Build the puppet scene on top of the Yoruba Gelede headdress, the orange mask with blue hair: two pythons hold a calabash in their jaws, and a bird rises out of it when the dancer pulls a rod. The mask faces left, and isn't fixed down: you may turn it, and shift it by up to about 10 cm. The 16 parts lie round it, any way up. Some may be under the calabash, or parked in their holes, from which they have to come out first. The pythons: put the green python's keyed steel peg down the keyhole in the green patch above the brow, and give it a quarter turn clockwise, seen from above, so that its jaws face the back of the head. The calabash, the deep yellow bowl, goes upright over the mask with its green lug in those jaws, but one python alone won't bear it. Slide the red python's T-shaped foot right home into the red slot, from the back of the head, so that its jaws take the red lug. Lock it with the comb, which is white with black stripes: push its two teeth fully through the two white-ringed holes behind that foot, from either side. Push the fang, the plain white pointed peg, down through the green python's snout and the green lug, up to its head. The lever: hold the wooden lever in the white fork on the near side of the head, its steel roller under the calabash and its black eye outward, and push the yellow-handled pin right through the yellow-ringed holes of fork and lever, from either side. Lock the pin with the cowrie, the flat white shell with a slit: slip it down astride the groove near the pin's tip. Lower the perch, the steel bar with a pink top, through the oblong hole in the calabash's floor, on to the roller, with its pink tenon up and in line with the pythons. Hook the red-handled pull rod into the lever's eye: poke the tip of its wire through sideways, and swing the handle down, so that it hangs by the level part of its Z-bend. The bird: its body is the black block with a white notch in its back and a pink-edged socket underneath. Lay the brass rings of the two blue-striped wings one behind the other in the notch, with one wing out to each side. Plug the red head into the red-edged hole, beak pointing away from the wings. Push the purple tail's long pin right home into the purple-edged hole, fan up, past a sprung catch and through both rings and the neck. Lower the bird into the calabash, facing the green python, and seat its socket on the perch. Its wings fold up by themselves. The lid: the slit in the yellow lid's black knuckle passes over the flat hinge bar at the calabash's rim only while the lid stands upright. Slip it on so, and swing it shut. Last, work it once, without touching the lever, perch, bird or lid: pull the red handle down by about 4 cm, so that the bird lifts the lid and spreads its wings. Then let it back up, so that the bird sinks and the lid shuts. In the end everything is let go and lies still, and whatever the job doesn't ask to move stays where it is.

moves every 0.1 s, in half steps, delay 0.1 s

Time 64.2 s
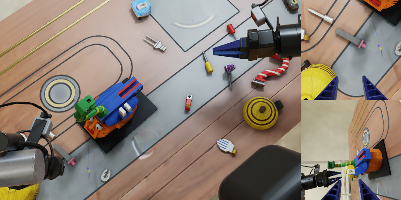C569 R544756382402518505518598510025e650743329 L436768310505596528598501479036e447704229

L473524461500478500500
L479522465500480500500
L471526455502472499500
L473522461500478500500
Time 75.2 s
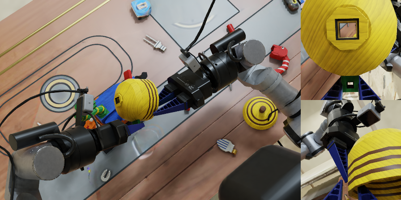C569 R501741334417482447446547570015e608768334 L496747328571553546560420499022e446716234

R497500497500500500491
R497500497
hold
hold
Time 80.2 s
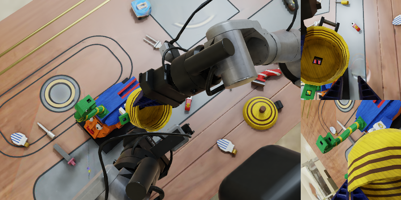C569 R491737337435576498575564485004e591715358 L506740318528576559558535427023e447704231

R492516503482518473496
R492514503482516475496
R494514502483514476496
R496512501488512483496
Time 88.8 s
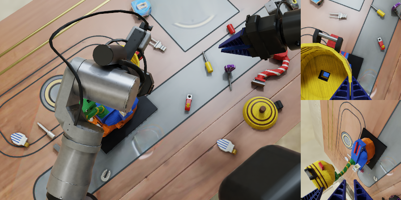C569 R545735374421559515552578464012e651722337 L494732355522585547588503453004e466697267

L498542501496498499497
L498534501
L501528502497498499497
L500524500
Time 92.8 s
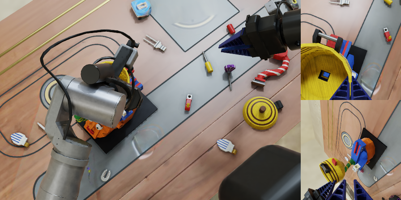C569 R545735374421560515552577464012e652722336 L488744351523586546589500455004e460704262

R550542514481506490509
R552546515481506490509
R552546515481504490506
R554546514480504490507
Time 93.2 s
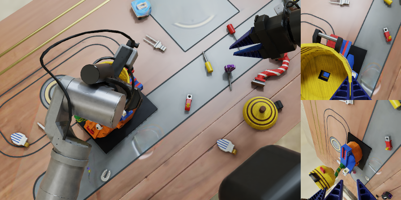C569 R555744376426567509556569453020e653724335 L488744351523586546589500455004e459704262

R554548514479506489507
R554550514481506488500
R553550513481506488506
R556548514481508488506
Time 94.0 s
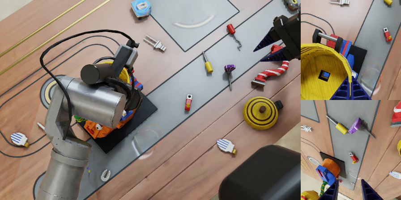C569 R577764381438578495560543433032e653723334 L488744351523586546589500455004e459704262

R554546514483506487500
R554546514483506487500
R554546514482508485500
R552544515484508485500
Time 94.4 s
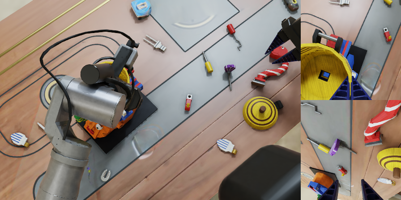C569 R588773384445583487560529425032e651722337 L488744351523586546589500455004e459704262

R555546516486508484500
R550542514486508486500
R531526510491504493500
R524520506494504494500e486492514
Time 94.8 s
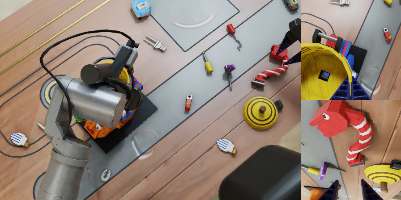C569 R598782386452586481558515420032e648722341 L488744351523586546589500455004e459704262

R526520508493504492500e486490514
R529520509493504492500
R522516507494504496500
R514514503496502495500
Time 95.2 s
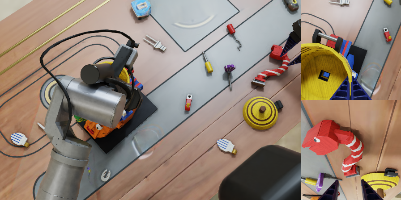C569 R603786388456587478557509418032e645722343 L488744351523586546589500455004e459704262

R512510504496502495500
R510508503
R510508503497502497500e492490507
R510508503e490488508
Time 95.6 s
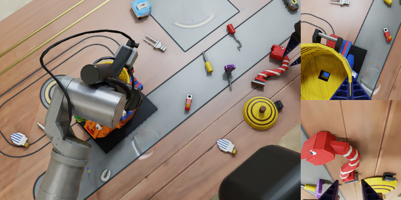C569 R605789388457587477556505417032e643723345 L488744351523586546589500455004e459704262

R515506505499502496500
R510504503
hold
hold
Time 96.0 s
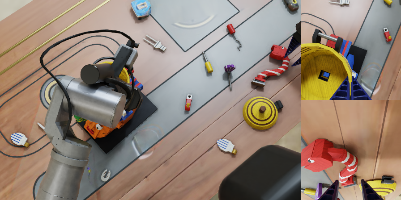C569 R607790389458588476555504416032e641722346 L488744351523586546589500455004e459704262

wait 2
R497514497499498498500
R491526493501498497500
R488530491
R490526491
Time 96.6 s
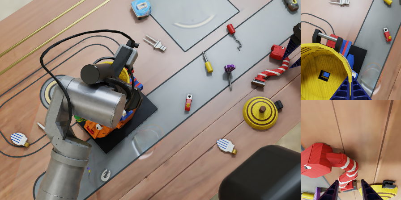C569 R606793388459588476556503417032e642723345 L488744351523586546589500455004e459704262

R492520495502500499500
R492516495e509496495
R494510496
R499510496
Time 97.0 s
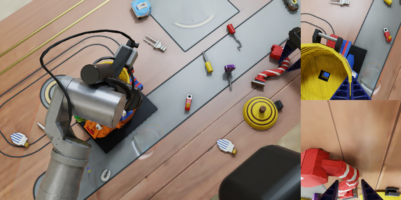C569 R604797387459588477556504417032e643724344 L488744351523586546589500455004e459704262

R497510497
R496512495
R494514496
R497510497
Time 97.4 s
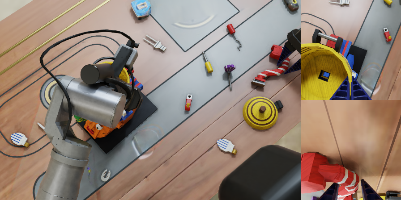C569 R604799386460589477556504417032e643724344 L488744351523586546589500455004e459704262

R497504499499500498468
R500502500500500500468
R497500499500500500481
R499500498500502500482
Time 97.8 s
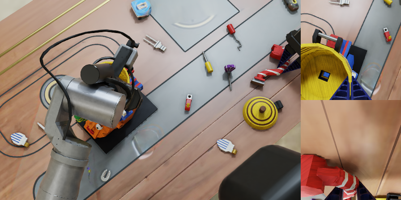C569 R603800386460589477556504417019e643725344 L488744351523586546589500455004e459704262

R500500500500500500482
R502500499500500500482
hold
hold
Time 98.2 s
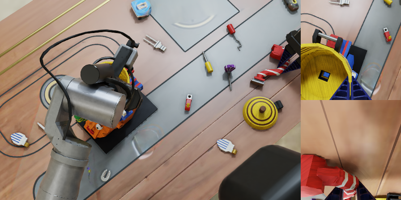C569 R603800386460589477556504417018e643725344 L488744351523586546589500455004e459704262

hold
hold
R500484500
R500468500
R486446503506496504490
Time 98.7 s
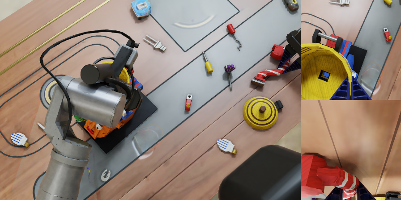C569 R603799386460589477555503417018e644723343 L488744351523586546589500455004e459704262

R473434501511492507490
R451450501519484512490
R436470500525480516490
R431480497526478518490
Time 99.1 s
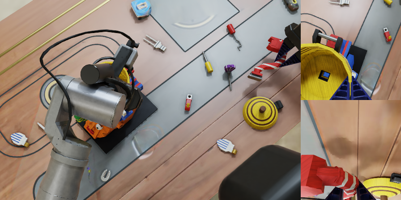C569 R596789386456588483561515422018e647717341 L488744351523586546589500455004e459704262

R432478499527478516490
R429478498527480516490
R429476498529480515490
R431478497529482515490
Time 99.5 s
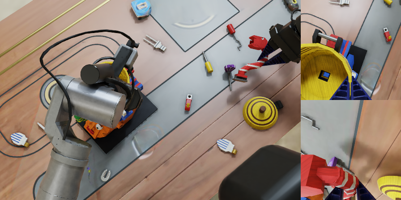C569 R582785387447585493568537436018e650715339 L488744351523586546589500455004e459704262

R432478499529482515490
R432478499531482514490
R431478497533482514490
R430480495532482512490
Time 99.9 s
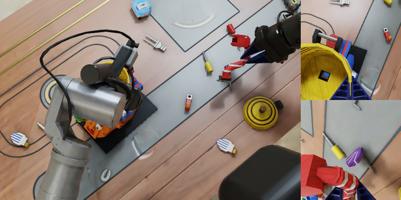C569 R568781387439579504570556455018e651715337 L488744351523586546589500455004e459704262

R431480497532484512490
R429476498534484511490
R428476496534484511490
R428476496534484511490e492518507
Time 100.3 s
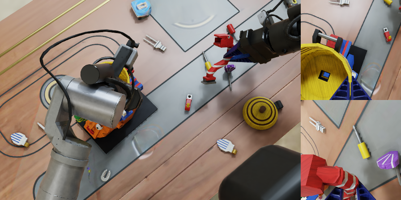C569 R555777387433572515569569478018e651716337 L488744351523586546589500455004e459704262

R428480496533486509490e491516510
R427478497535488509490
R428476494534486507490
R430476494536486504490
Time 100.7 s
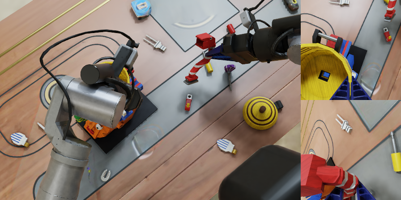C569 R541773388427563526566575503018e649719339 L488744351523586546589500455004e459704262

R428476496536488506490
R425476493536488504490
R425476493534490505490
R430476495533490503490
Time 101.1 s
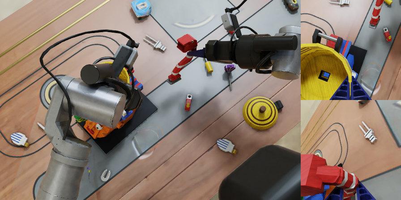C569 R527769388424554536564572527018e644724343 L488744351523586546589500455004e459704262

R442482493526492501490
R454482496522494503490
R473488497511496502490
R478492497509498501490
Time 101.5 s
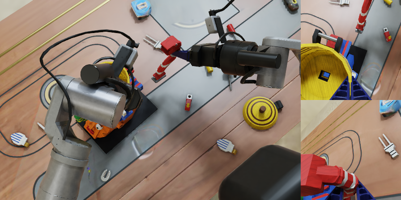C569 R517766387421546541561567543018e637733346 L488744351523586546589500455004e459704262

R477490500513498500490
R475490496511496500490
R480490499509496501490
R484492502509498501490e485520501
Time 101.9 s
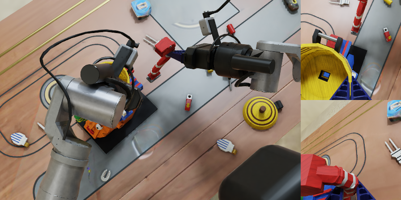C569 R513765387421543543560563548018e634736347 L488744351523586546589500455004e459704262

R484494502509500501490e485520501
R484492502507500502490
R485492499506498500490
R489494500
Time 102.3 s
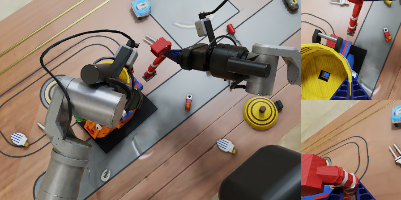C569 R510764387420541545560561552018e632739347 L488744351523586546589500455004e459704262

R494496500
R496496501
R497496503
R499496503
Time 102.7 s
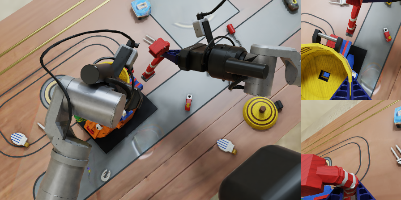C569 R509764387420541545560560553018e631739347 L488744351523586546589500455004e459704262

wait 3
R493498498502500499490
R488498496
R485498493504500499490
R487498494
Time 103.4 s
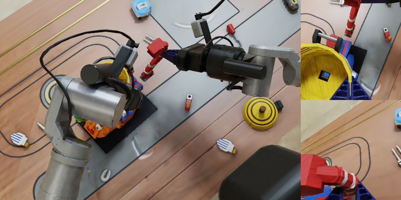C569 R508764387421541545561559553018e630740348 L488744351523586546589500455004e459704262

R492498495
R497498499
hold
hold
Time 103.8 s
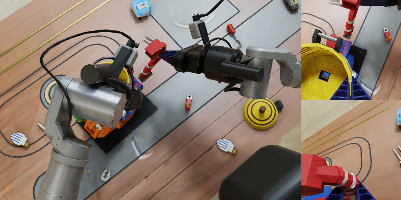C569 R507764386421541546561558554018e628741348 L488744351523586546589500455004e459704262

R497498497
R494498496499498503490
R491498493
R492500495
R491500493
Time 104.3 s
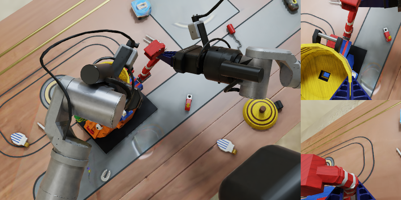C569 R506764385420540545560559554018e628741348 L488744351523586546589500455004e459704262

R491498493
R490498491
R490498491
R494498494
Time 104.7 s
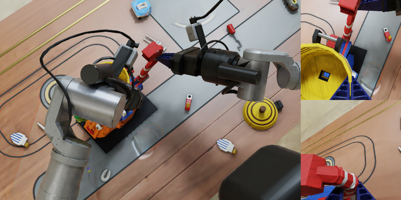C569 R505764384420540545560559554018e626742348 L488744351523586546589500455004e459704262

R497498497
hold
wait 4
R497498497
R494498496
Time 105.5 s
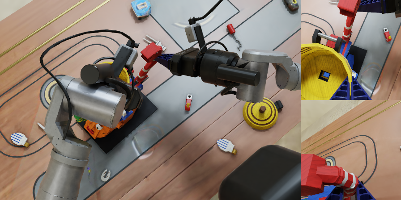C569 R504764384420540545560559554018e626743348 L488744351523586546589500455004e459704262

R491498493
R490498491
R490498491
R488498491
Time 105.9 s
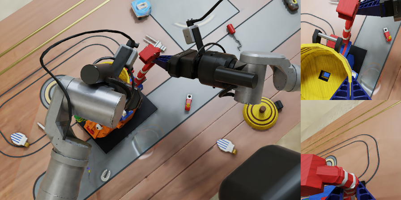C569 R503764382420540545560559554018e624744348 L488744351523586546589500455004e459704262

R488498491
R488498491
R494498494
hold
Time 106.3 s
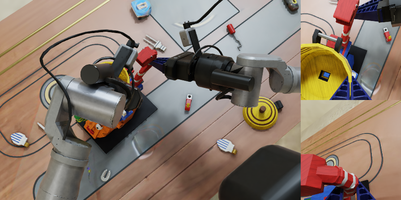C569 R501764381420540545560559554018e622745349 L488744351523586546589500455004e459704262

hold
hold
R500500500502500499514
R500500500502500499508
R501500502500500500506
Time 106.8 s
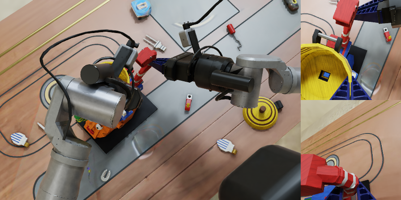C569 R500764380420540545560559555023e622745349 L488744351523586546589500455004e459704262

R501504502
R503504503
R503504503
R503504503
R512500498
R521494494
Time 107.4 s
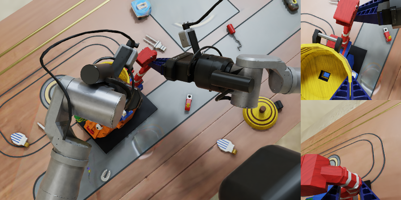C569 R500763380420539545559559555026e622745348 L488744351523586546589500455004e459704262

R538488486
R546484479
R540498470501502497495
R534514464503504497495
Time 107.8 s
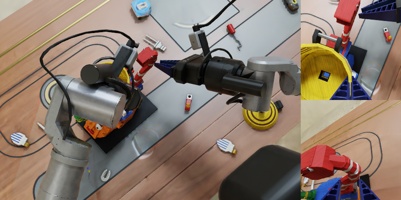C569 R507760376420539545559559555025e628743347 L488744351523586546589500455004e459704262

R532530454508504497485
R533536445508504497487
R528538449505502496493
R498544484509504495492e483558470
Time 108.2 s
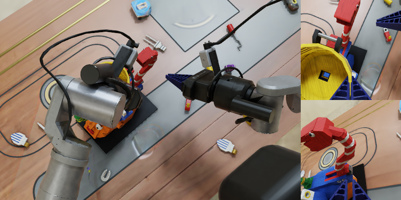C569 R513764367422537550562555556008e631748342 L488744351523586546589500455004e459704262

R472556512513508495493e456572471
R477548513505506496500
R478532523502504495500
R471520536505504496500
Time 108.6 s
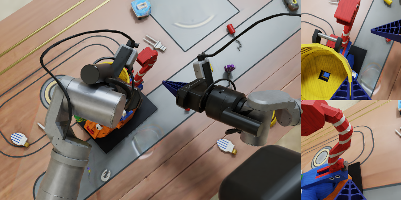C569 R509771368424535555564550557000e626758338 L488744351523586546589500455004e459704262

R471522536
R477520530504502499500
R490514519
R488512509
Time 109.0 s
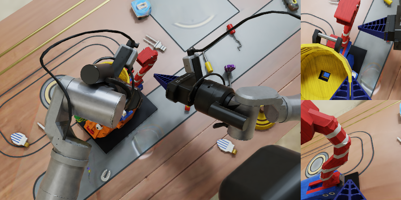C569 R504774374425534557566549558000e621759339 L488744351523586546589500455004e459704262

R484510510
R484510510
R489510510
R490510508501502497500e485512495
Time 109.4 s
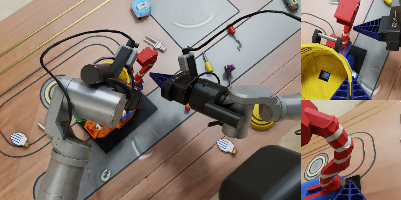C569 R501775375425534557566548558000e618760339 L488744351523586546589500455004e459704262

R490510508e485512493
R490510508
R493508511
R496506506
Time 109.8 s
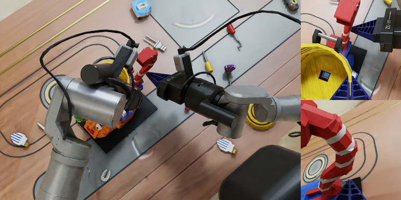C569 R498775376425534557566548558000e615762339 L488744351523586546589500455004e459704262

R501506502
R503506501
R503508503
R503508503
R503506503
R503508503
R503508503
R503508503
R503508503
R503508503
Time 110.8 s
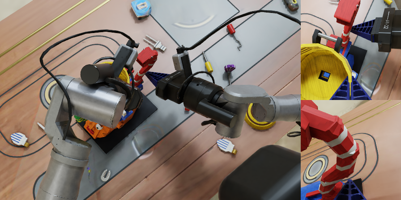C569 R497775376425534558566548558000e615762339 L488744351523586546589500455004e459704262

R503504501
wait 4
R499502496
R495502491
R486500486
